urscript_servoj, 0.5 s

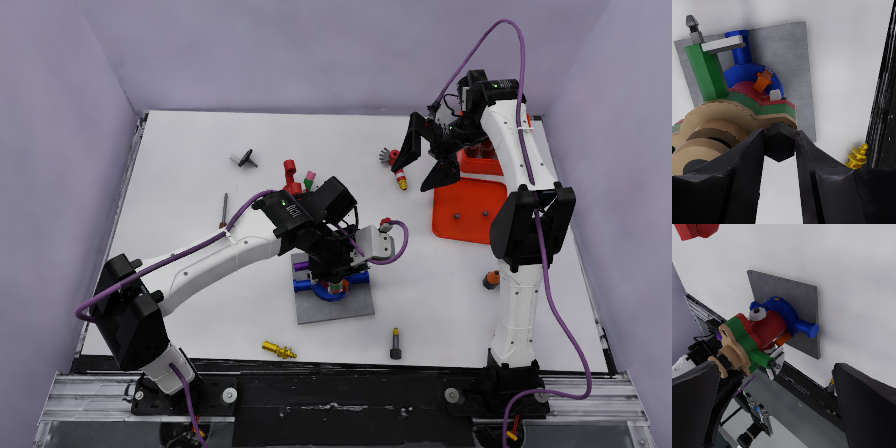R joints 5 129 130 -83 -40 13, 410 -148 196, 4 66 -75, -6 -75 -66, 81. L joints -51 93 81 -53 18 33, 200 6 166, 2 -49 -87, -100 -3 -1, 21. Camera -166 15 965, 51 0 -86, 0 -100 0
servoj([0.0915, 2.2567, 2.2664, -1.4463, -0.7043, 0.2334]) # right
rq_move(17) # right
servoj([-0.8886, 1.6219, 1.4095, -0.9223, 0.3116, 0.5820]) # left
rq_move(194) # left

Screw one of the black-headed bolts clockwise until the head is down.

rq_move(15) # right
servoj([-0.8900, 1.6305, 1.4074, -0.9174, 0.3147, 0.5812]) # left
rq_move(150) # left
